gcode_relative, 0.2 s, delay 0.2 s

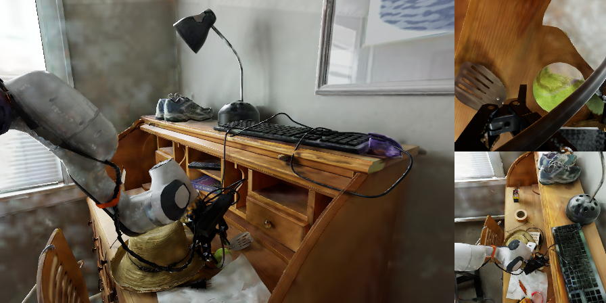R 747 -229 51, 40 -29 -87, -92 -7 -39, 63. Camera 246 -654 524, 76 61 -22, 63 -78 0

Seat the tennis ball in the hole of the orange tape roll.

G4 P0
